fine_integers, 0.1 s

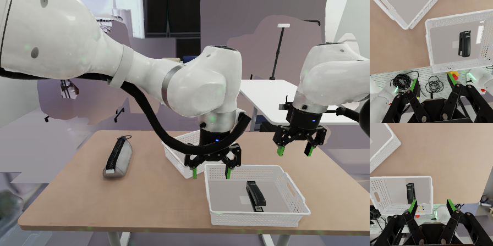R 358 -314 169, 0 1 -100, -2 -100 -1, 88. L 257 -22 167, 0 0 -100, -2 -100 0, 88. Camera -155 61 545, 89 -2 -45, -2 -100 1
35783,-31414,16946,-31356,300,-19,8760,25715,-2229,16687,-31408,244,32,8760

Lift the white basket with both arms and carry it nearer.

done
